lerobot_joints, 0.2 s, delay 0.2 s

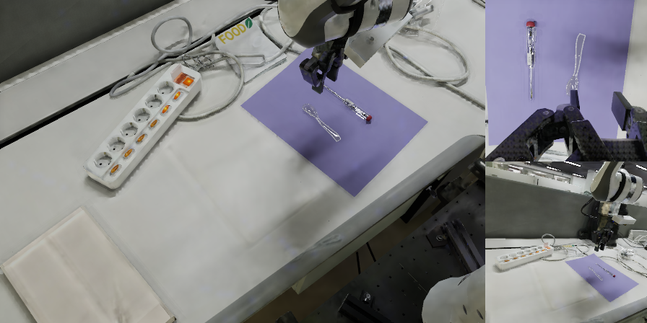R joints 12 12 -24 -137 8 145 -28, 471 -105 152, -7 -1 -100, -16 99 1, 39. Camera 98 370 872, 39 -29 -87, -59 -80 0
{"j1.pos": 12.3, "j2.pos": 12.1, "j3.pos": -23.7, "j4.pos": -137.3, "j5.pos": 7.5, "j6.pos": 144.5, "j7.pos": -27.6, "grip.pos": 45}

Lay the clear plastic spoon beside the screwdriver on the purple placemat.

{"j1.pos": 12.3, "j2.pos": 12.3, "j3.pos": -23.7, "j4.pos": -137.0, "j5.pos": 7.6, "j6.pos": 144.6, "j7.pos": -27.7, "grip.pos": 45}
